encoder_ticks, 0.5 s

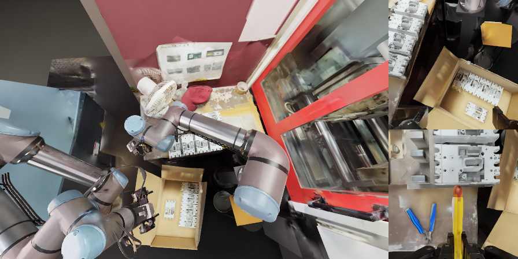R joints 142 -65 83 -108 -90 -35, 295 144 155, -1 0 -100, -100 3 1, 12. L joints -42 -135 127 -96 -73 130, -8 131 292, 6 -35 -93, -98 -18 0, 88. Camera 76 -3 974, 31 -14 -94, -17 -98 8
3666,1310,2996,822,1023,1646,12,1567,508,3497,960,1214,3527,88

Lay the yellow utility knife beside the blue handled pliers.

3682,1323,2985,820,1022,1639,0,1567,508,3497,960,1214,3527,88
